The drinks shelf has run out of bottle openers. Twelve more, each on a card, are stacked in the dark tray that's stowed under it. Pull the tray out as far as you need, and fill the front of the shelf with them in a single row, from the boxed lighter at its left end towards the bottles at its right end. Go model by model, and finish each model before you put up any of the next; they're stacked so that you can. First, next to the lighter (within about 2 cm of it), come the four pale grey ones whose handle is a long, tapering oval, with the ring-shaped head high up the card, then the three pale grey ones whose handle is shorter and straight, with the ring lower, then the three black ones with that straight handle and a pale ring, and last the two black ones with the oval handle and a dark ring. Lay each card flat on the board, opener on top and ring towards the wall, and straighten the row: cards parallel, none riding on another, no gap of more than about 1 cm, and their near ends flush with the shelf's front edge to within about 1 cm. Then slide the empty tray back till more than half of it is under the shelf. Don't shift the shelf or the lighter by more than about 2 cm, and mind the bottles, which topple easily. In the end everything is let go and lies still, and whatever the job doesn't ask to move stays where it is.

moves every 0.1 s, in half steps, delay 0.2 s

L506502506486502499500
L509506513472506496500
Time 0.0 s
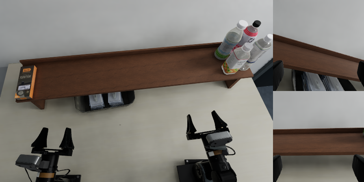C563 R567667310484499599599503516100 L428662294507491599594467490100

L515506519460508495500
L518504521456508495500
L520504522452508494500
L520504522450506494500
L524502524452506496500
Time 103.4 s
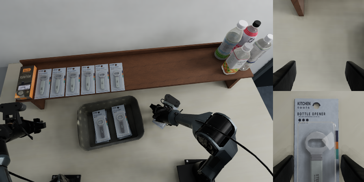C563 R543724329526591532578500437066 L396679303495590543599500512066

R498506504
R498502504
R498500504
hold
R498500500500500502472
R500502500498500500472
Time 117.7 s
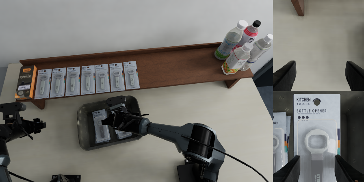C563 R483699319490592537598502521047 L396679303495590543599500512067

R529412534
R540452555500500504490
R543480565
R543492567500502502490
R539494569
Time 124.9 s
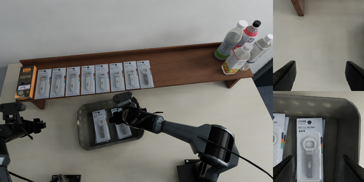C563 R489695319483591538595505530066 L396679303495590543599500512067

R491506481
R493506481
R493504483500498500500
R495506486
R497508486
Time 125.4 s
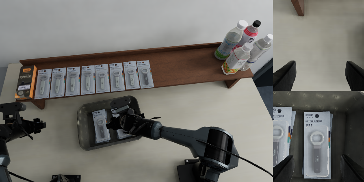C563 R487697314481590538595507531066 L396679303495590543599500512067

R497510486
R499510488500498500500
R500506494
R502504498
hold
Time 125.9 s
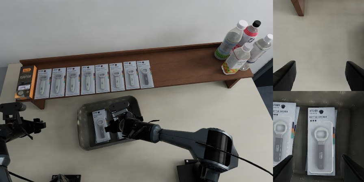C563 R485698312480590538595508532066 L396679303495590543599500512067

hold
R501528512500502496500
R498556526499502492500
R496548522498502494500
R498558526497502492500
R494562528496502494500
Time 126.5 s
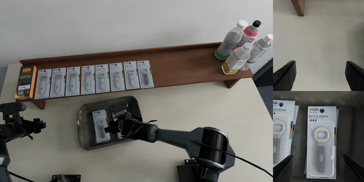C563 R485703313482591537594506532066 L396679303495590543599500512067

R494548524
R495544518498502496500
R495544514498502496500
R493542512
R495536510500502498500
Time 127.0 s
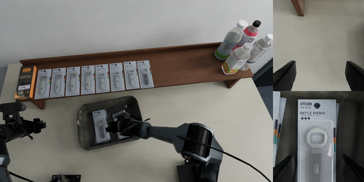C563 R485715315487593535595501532066 L396679303495590543599500512067

R495518510
R497506508
R498500506
R500498506
R500498506
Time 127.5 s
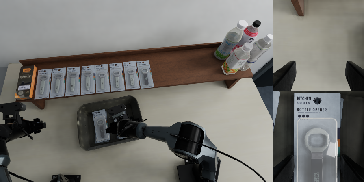C563 R485721316489593535595499532066 L396679303495590543599500512067

R500498506
R500498506
R500498506
R498498504
hold
R498500500500500500473
R500500500500500500473
R502474498500500502485
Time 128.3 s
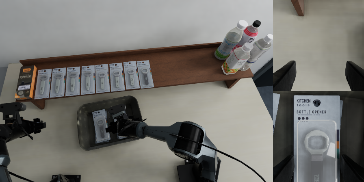C563 R484721317489593535595500531060 L396679303495590543599500512067

R504446498500502504493
R504406498502502504494
R504376498502502504494
R504360498502500504504
R506358494
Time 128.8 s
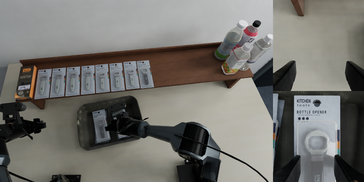C563 R484713317488593536595501531046 L396679303495590543599500512067

R519364508500500504500
R533372519498502502500
R547406538498504502500
R556438548498506500500
R558460553
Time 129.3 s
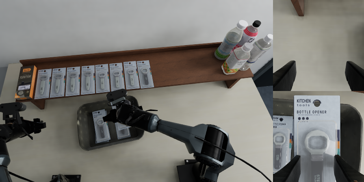C563 R486686320486592537596503529046 L396679303495590543599500512067

R558476557500504500500
R556484558500504502500
R554488560502504502500
R554492560502504502500
R551494562502504504500
